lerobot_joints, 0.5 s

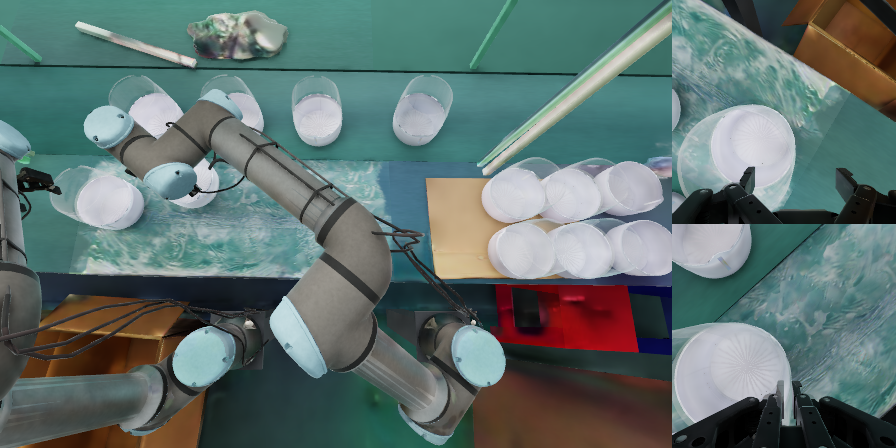R joints 140 -40 44 -94 -90 -87, 421 407 151, -1 -1 -100, -68 -73 1, 11. L joints 129 -74 93 -109 -90 9, 374 776 197, 1 0 -100, -50 87 0, 88. Camera 140 8 910, 23 0 -97, 0 -100 0
{"right_j1.pos": 140.1, "right_j2.pos": -39.8, "right_j3.pos": 44.1, "right_j4.pos": -93.9, "right_j5.pos": -89.9, "right_j6.pos": -86.6, "right_grip.pos": 13, "left_j1.pos": 128.9, "left_j2.pos": -74.2, "left_j3.pos": 92.8, "left_j4.pos": -108.7, "left_j5.pos": -90.1, "left_j6.pos": 9.1, "left_grip.pos": 100}

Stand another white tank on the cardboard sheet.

{"right_j1.pos": 129.9, "right_j2.pos": -61.9, "right_j3.pos": 81.1, "right_j4.pos": -109.2, "right_j5.pos": -90.0, "right_j6.pos": -54.7, "right_grip.pos": 0, "left_j1.pos": 128.9, "left_j2.pos": -74.2, "left_j3.pos": 92.8, "left_j4.pos": -108.7, "left_j5.pos": -90.1, "left_j6.pos": 9.1, "left_grip.pos": 100}
